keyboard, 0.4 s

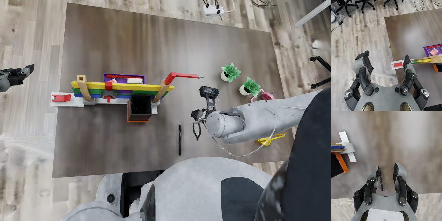R 348 765 202, 0 91 41, 100 4 -8, 39. L -299 606 276, 11 56 82, 99 0 -13, 86. Camera 875, 25 94 25, 97 -26 0

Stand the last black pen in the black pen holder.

R> a26 f22 s34 k5 q2 l1 L> x1
